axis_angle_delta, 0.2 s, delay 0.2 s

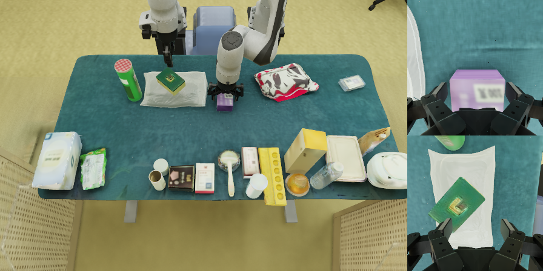R 364 -201 177, 0 0 -100, -100 4 0, 70. L 461 19 27, 0 0 -100, 5 100 0, 85. Camera 1109 -68 957, -45 0 -89, 0 100 0

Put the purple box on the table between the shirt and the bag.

right position: 0.0 0.0 0.0
left position: -0.1 0.0 8.1; rotation: 0.43 0.84 -0.35 0.2
